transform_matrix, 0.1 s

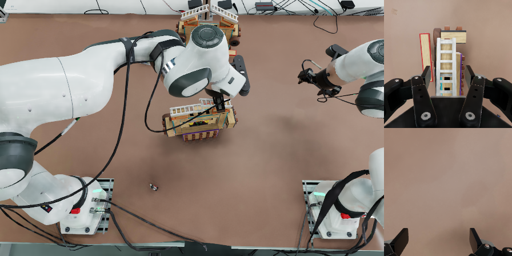R 419 -410 201, 25 5 -97, -49 -86 -17, 88. L 310 -29 293, 2 -17 -98, -99 -16 1, 55. Camera -49 58 1044, 33 1 -95, 1 -100 -1
right matrix: 0.835 -0.488 0.252 0.419 -0.514 -0.856 0.047 -0.410 0.193 -0.169 -0.967 0.201; gripper: 0.088
left matrix: 0.157 -0.987 0.022 0.310 -0.972 -0.159 -0.175 -0.029 0.176 0.006 -0.984 0.293; gripper: 0.055

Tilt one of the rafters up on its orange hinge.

left matrix: 0.155 -0.988 0.028 0.311 -0.972 -0.158 -0.175 -0.034 0.177 0.000 -0.984 0.263
